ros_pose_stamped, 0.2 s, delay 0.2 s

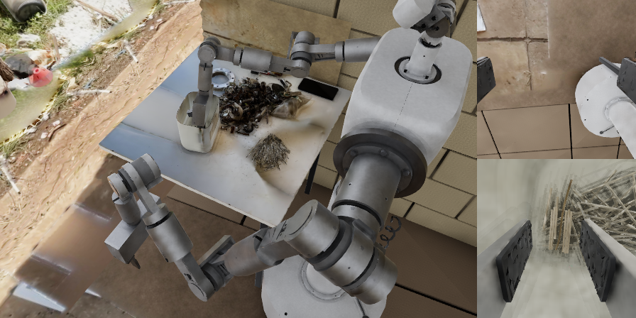R 607 -61 49, -1 27 -96, 37 -89 -25, 36. L 473 423 104, 0 -2 -100, 0 -100 2, 94. Camera 16 721 1096, 30 -55 -78, -88 -48 0
right_pose: {position: {x: 0.6065, y: -0.0607, z: 0.0492}, orientation: {x: -0.973, y: -0.187, z: -0.021, w: 0.134}}
right_gripper: {position: 0.0358}
left_pose: {position: {x: 0.4728, y: 0.4229, z: 0.1038}, orientation: {x: 1.000, y: 0.000, z: -0.002, w: 0.009}}
left_gripper: {position: 0.0938}

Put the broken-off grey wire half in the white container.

right_pose: {position: {x: 0.6031, y: -0.0650, z: 0.1113}, orientation: {x: -0.970, y: -0.201, z: -0.021, w: 0.132}}
right_gripper: {position: 0.0353}
left_pose: {position: {x: 0.4727, y: 0.4229, z: 0.1038}, orientation: {x: 1.000, y: 0.000, z: -0.002, w: 0.009}}
